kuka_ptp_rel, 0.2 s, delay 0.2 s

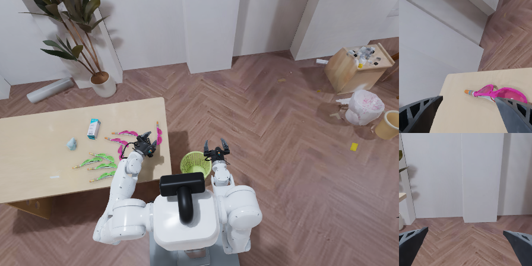R joints -109 -91 88 -101 0 0 0, 478 -179 75, 99 3 -13, 2 -100 -4, 85. L joints 90 -57 -77 -96 30 -1 -22, 532 187 94, 84 -40 -36, -50 -33 -80, 62. Camera -193 -44 1326, 51 -3 -86, -10 -99 -2

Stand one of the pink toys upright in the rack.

L: PTP_REL {A1 -7.29, A2 1.20, A3 5.20, A4 3.77, A5 6.28, A6 -3.56, A7 -3.70}
L: GRIP(50.5)
